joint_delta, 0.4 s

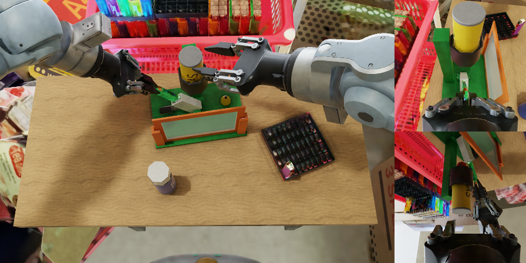R joints -113 -27 87 122 -82 20 8, 470 -17 800, 43 75 -50, -87 50 0, 43. L joints -70 -51 114 -97 -79 15 40, 488 86 654, 7 -53 -85, -99 -13 0, 9. Camera 136 -29 1364, 34 4 -94, -1 -100 -4

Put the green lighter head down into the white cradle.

R500500500500500500500501 L518524503498509464493491
